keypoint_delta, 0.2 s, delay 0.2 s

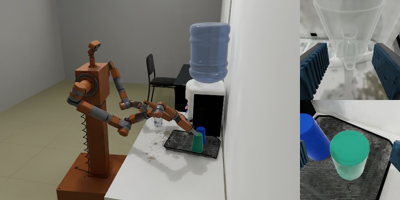R 284 772 1546, 75 65 12, 16 1 -99, 88. L 229 840 1863, 89 43 -16, -17 0 -98, 46. Base. Camera 922, 0 34 94, 100 0 0

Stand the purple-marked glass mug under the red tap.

R500500500499501505501500496 L483486502500498495502499504 B500500500
